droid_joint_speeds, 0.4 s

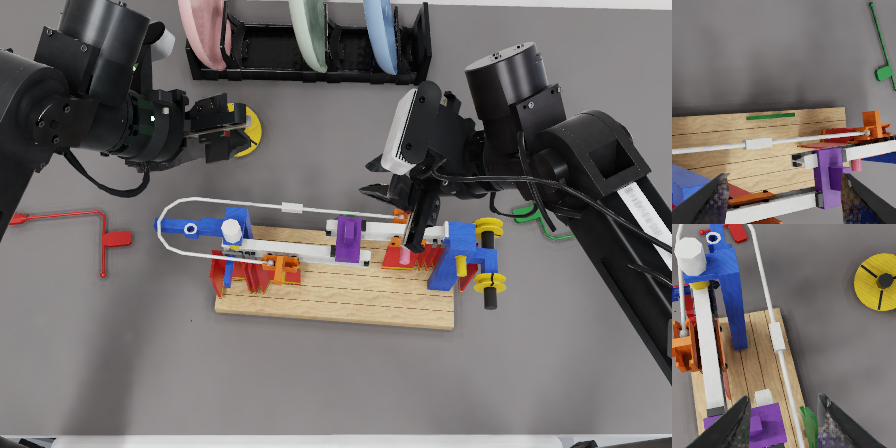R joints 26 86 94 -59 -32 -37, 309 -57 289, 24 68 -70, 95 -29 4, 28. L joints -23 92 110 -73 21 -27, 331 100 311, 34 -52 -78, -13 -85 51, 44. Camera -5 9 853, 42 -4 -91, 0 -100 4

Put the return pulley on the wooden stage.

[-0.19, -0.55, -0.33, 0.12, -0.09, 0.23, 0.58, 0.08, 0.24, 0.08, 0.07, 0.01, -0.36, 0.47]
